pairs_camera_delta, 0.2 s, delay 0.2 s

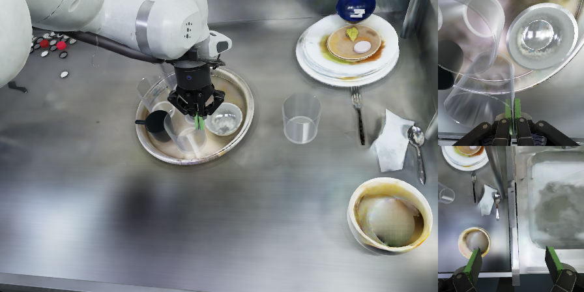R 448 -93 374, 20 12 97, 98 0 -20, 87. L -45 -56 835, 8 73 67, 99 3 -15, 5. Camera 721, -17 -59 -79

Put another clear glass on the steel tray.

R: grip=+1 | L: position x=+3 y=-2 z=+9 rotation rx=-0.6 ry=+0.0 rz=+0.0 grip=+16
